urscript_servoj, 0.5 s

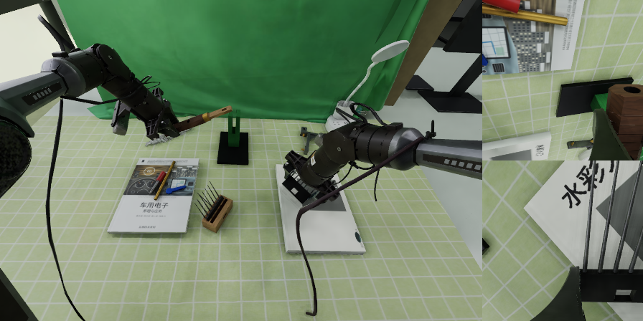R joints 28 101 -64 -3 40 74, 344 -129 65, 28 10 -96, -66 -70 -27, 73. L joints -2 112 -98 -24 63 -87, 461 211 143, 26 -40 -88, 96 12 24, 28. Camera 13 38 515, 67 -2 -74, 1 -100 4
servoj([0.4829, 1.7713, -1.1221, -0.0531, 0.6953, 1.2838]) # right
rq_move(67) # right
servoj([-0.0287, 1.9562, -1.7093, -0.4127, 1.0912, -1.5231]) # left
rq_move(184) # left

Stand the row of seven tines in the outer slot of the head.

servoj([0.5654, 1.6936, -1.0324, -0.2775, 0.4601, 1.1488]) # right
rq_move(171) # right
rq_move(255) # left
